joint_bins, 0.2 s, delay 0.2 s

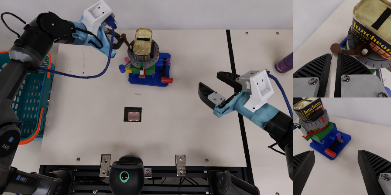R joints -27 65 -32 76 57 -96, 308 -218 193, 71 55 -44, 52 -83 -19, 68. L joints -12 108 -92 -36 49 58, 471 79 175, 42 -53 -74, -79 -61 -1, 8. Camera 109 -27 685, 29 1 -96, 1 -100 -1

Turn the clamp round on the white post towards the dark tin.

128 128 128 128 128 128 189 128 135 117 128 136 132 21
